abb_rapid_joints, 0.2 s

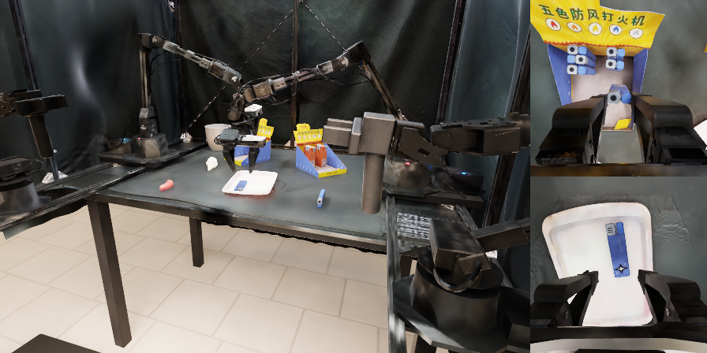R joints 15 33 -14 -1 70 -78, -123 15 61, 0 0 -100, -5 100 0, 46. L joints 20 4 21 16 49 -51, 176 102 119, 28 -19 -94, -49 -87 3, 24. Camera -979 -378 350, 89 33 -32, 35 -94 0
T_ROB_R: MoveAbsJ [14.9,32.8,-14.5,-0.8,70.2,-78.1], vmax, fine, tool0;
T_ROB_R: g_MoveTo 46.1;
T_ROB_L: MoveAbsJ [20.4,3.7,21.4,16.4,49.1,-50.6], vmax, fine, tool0;
T_ROB_L: g_MoveTo 23.7;

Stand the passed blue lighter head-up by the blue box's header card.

T_ROB_R: MoveAbsJ [15.7,32.8,-14.5,-0.7,70.2,-80.5], vmax, fine, tool0;
T_ROB_R: g_MoveTo 47.2;
T_ROB_L: MoveAbsJ [21.6,5.1,21.4,16.9,48.2,-50.5], vmax, fine, tool0;
T_ROB_L: g_MoveTo 0.0;
